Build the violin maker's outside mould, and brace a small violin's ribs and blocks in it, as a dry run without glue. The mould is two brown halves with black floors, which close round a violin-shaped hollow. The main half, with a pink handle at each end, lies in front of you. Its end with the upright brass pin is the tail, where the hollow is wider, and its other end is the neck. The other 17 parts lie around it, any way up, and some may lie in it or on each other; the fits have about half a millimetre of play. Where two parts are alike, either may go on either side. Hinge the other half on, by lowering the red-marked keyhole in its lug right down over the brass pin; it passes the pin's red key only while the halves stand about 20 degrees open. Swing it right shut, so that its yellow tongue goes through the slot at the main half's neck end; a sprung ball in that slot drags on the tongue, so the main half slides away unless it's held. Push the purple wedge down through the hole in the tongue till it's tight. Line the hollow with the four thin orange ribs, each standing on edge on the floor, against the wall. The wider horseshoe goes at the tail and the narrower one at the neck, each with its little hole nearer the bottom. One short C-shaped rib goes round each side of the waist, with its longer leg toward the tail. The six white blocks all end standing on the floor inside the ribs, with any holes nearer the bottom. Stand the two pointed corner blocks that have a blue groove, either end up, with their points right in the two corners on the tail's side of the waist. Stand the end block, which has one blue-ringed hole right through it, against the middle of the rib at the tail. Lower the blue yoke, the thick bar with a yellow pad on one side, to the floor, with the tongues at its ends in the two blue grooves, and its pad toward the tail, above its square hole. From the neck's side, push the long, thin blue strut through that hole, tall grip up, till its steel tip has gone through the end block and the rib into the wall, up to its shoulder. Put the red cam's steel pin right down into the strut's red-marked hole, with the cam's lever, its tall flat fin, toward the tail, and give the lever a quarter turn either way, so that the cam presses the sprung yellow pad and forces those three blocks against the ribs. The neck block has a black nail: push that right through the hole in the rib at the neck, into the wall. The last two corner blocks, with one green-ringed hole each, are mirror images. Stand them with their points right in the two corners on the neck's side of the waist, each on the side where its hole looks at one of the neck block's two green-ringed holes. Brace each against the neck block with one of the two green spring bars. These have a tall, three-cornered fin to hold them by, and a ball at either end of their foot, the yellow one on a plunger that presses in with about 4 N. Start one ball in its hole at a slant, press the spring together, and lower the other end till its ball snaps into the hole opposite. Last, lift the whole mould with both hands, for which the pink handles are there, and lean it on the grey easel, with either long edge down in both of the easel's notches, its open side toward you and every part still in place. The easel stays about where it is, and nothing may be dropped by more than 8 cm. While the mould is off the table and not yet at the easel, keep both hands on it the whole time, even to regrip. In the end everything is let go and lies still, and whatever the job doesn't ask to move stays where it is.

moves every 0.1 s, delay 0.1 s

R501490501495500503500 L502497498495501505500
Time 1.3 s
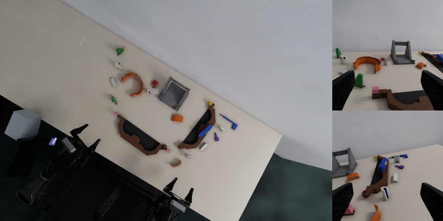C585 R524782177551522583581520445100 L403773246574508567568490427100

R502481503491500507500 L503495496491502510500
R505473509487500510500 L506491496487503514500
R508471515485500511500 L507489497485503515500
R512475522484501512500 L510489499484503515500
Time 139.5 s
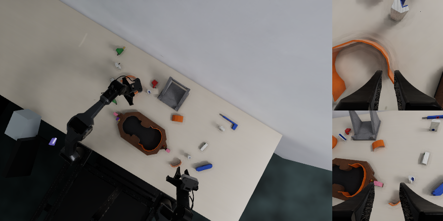C585 R520768199504574567589528464037 L447814304515599504526500403020

L500493501
L501494501
L501496500
L501497500
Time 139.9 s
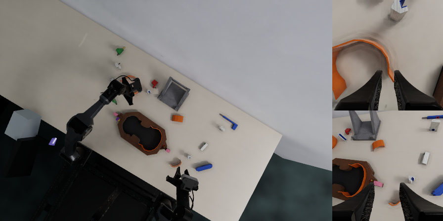C585 R520768199504574567589528464037 L447813304516599504526500403020

L501497500
L501497500
L500497500
L501497500
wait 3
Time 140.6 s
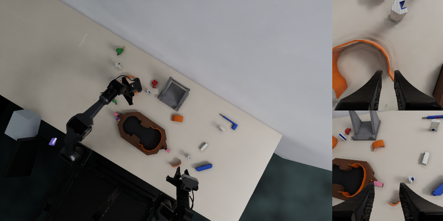C585 R520768199504574567589528464037 L447812304516599505526500403020

L501505499499501500500
L502510499
L503513499499502500500
L503515499
L502517499
L502517500
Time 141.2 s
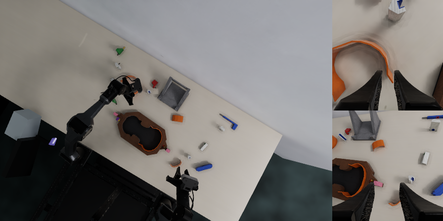C585 R520768199504574567589528464037 L447813304516599503524499403020

L502515501
L501516500
L501517500
L501515499
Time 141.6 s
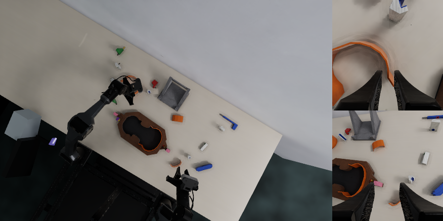C585 R520768199504574567589528464037 L448815304516599503524499403020

L501513499
L500511499
L500510499
L500510498
L500510498
L500510499
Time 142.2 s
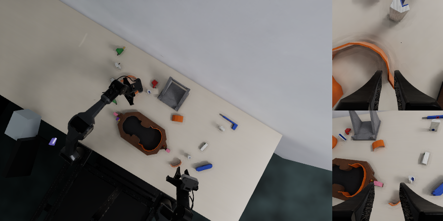C585 R520768199504574567589528464037 L448816304516599503524499403020

L501509499
L501509499
L501509499
L501509499
L501509499
L501508499
L500505498
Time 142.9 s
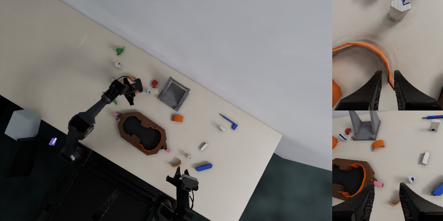C585 R520768199504574567589528464037 L448818304516599503525499403020

L500503499
hold
hold
hold
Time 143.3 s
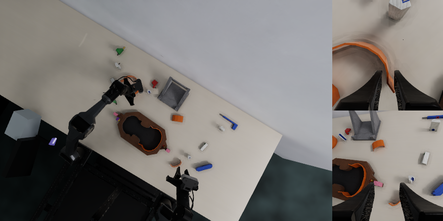C585 R520768199504574567589528464037 L448819304516599503524499403020

L500500500500501500480
L500500500500501500481
L500500500500500500493
hold
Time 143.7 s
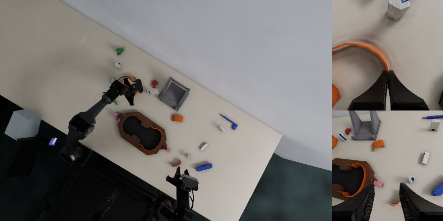C585 R520768199504574567589528464037 L448819304516599503524499403003

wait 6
L501491498500497500499
L503482496500494499499
L505468492500487498499
L507455488500482496499
L507449485500478496499
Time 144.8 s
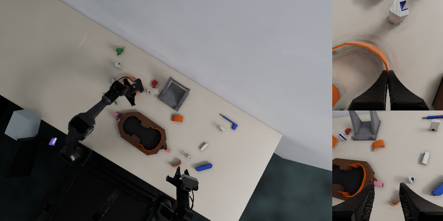C585 R520768199504574567589528464037 L450815303518598504532499405003

L505451483500476496499
L502456481499475496499
L500460481499475496499
L499464481498475496499
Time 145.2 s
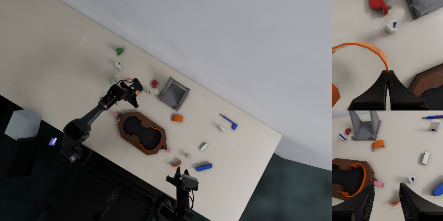C585 R520768199504574567589528464037 L453801298521597509555495417003

L499466481498475496499
L498470481497475496499
L498473481496475497499
L497477481496475497499
